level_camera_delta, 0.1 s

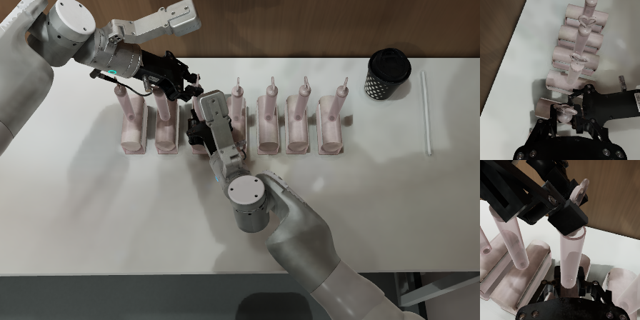R -65 788 466, -36 34 87, 92 0 38, 20. L -74 687 469, 65 73 19, 27 0 -96, 22. Camera 872, 1 91 42, 100 -2 0

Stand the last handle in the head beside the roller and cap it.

R500500500500500500480 L503505500500500500478
